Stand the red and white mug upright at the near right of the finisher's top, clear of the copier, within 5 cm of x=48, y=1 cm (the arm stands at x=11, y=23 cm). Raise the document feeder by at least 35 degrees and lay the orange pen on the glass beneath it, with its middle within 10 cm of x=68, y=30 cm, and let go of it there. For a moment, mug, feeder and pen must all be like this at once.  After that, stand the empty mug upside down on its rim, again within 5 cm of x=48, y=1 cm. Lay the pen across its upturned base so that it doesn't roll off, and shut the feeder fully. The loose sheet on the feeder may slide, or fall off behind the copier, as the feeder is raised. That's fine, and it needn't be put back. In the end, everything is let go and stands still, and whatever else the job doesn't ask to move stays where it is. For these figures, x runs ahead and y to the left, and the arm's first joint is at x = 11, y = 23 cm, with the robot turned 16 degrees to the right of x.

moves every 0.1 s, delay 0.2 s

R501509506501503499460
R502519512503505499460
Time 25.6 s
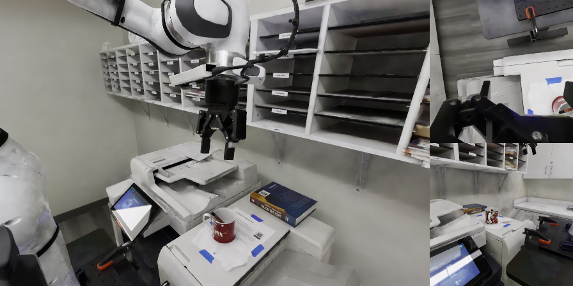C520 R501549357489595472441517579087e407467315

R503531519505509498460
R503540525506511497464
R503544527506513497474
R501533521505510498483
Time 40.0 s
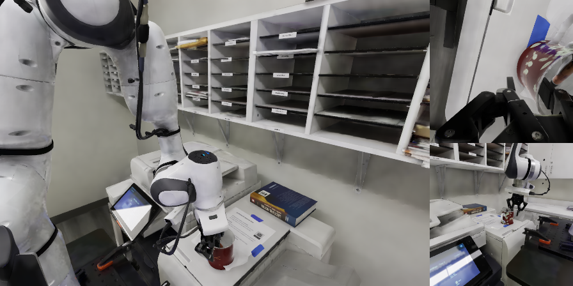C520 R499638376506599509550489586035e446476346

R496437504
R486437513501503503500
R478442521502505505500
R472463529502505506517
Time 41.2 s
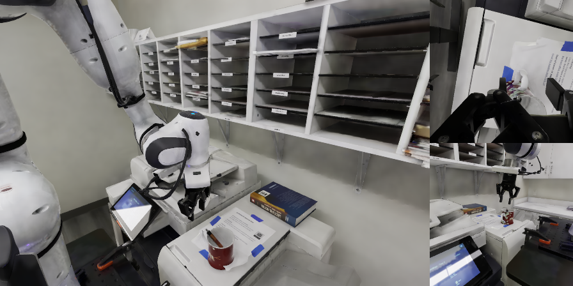C520 R483616397496599514556491582052e426468334

R482512544500506507500
R486511537499505506500
R484512539499506506500
R483512541499506507500
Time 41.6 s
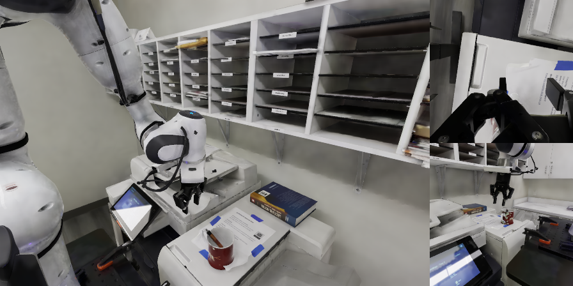C520 R477617406492598515560493580052e427469339

R480513545500507508500
R484512538499505507500
R484514538499505506500
R482516540499506506500
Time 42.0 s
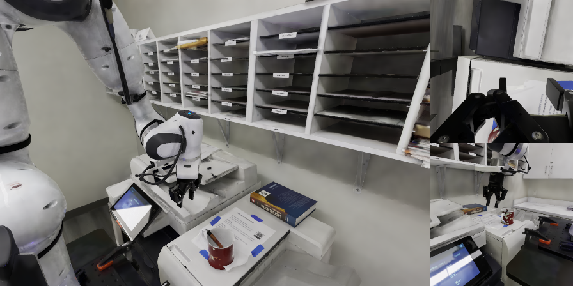C520 R471618416487598517563495578052e428470344

R479517544499506506500
R476520547499506505500
R475523547499506504500
R478524544498506503500
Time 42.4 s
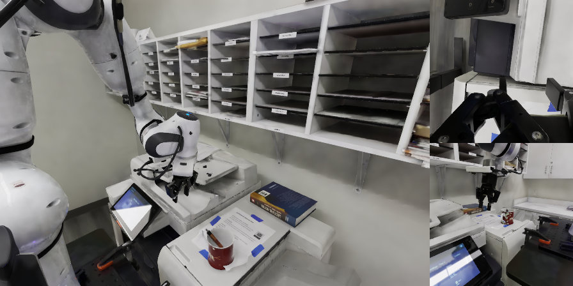C520 R463620428483597518566497575052e430472351

R480526543498506501500
R480528544499506500500
R482527542499506500500
R481530542499506500500
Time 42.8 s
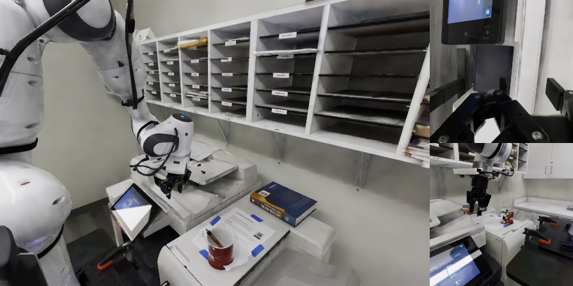C520 R456624437481596518568500574052e430475357

R482532540499506499500
R486530535499506499500
R490533529499505499500
R494534523500504500500
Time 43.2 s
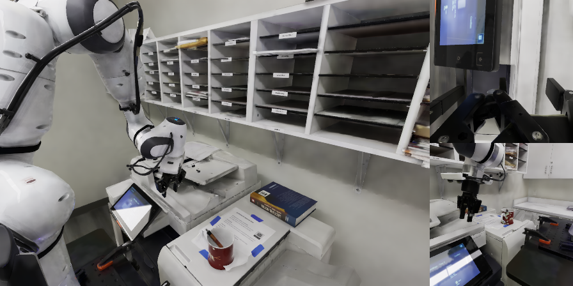C520 R449629446481596518570500572052e431479365

R496533520500504500500
R499528516500504500500
R500526514
R501523512
